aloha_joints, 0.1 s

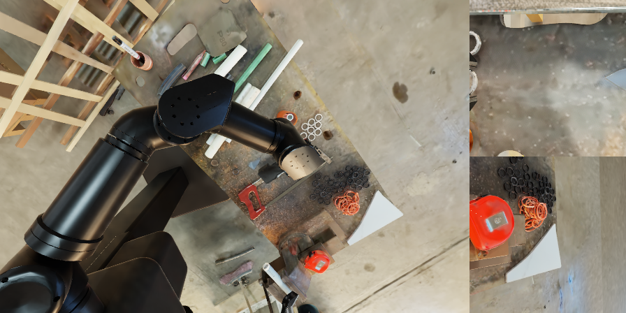R joints 21 -9 -25 -152 13 72 51, 359 -330 236, 80 22 -56, 27 -96 -1, 107. L joints 118 146 92 -74 -38 -22 -65, 491 164 48, 12 4 -99, -34 94 0, 26. Camera 357 362 768, -9 -25 -96, 94 -35 0
[2.066, 2.552, 1.605, -1.286, -0.661, -0.384, -1.131, 0.24, 0.373, -0.153, -0.429, -2.660, 0.232, 1.248, 0.893, 1.00]

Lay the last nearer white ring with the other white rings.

[2.037, 2.680, 1.577, -1.016, -0.687, -0.481, -1.032, 0.18, 0.373, -0.153, -0.429, -2.660, 0.232, 1.248, 0.893, 1.00]
